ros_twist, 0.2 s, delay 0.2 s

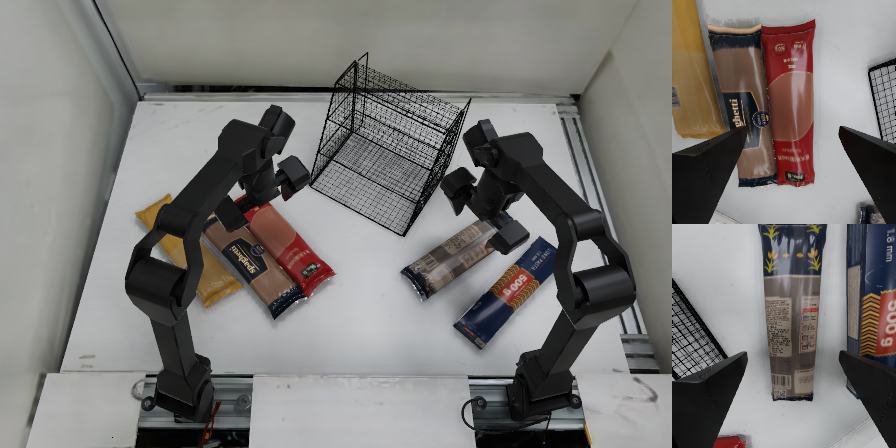R 319 -232 103, 0 1 -100, -84 -55 0, 86. L 350 183 131, 12 4 -99, 59 -81 3, 85. Camera -154 43 959, 49 0 -87, -1 -100 0

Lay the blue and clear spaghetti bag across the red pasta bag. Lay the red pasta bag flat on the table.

right_twist: {linear: {x: -0.008, y: 0.000, z: -0.003}, angular: {x: 0.00, y: 0.04, z: 0.02}}
right_gripper: {position: 0.086}
left_twist: {linear: {x: 0.000, y: -0.004, z: -0.007}, angular: {x: -0.04, y: 0.04, z: 0.03}}
left_gripper: {position: 0.085}
